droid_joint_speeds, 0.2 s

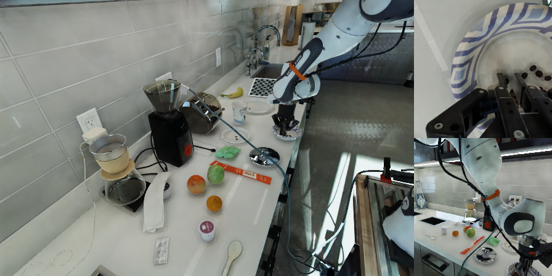R joints -45 33 1 -117 0 150 -115, 427 -412 15, 0 0 -100, -94 34 0, 16. Camera 303 535 593, 43 -72 -54, -88 -47 -7

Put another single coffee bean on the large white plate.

[0.00, 0.00, 0.00, 0.01, 0.00, -0.01, 0.00, 0.82]
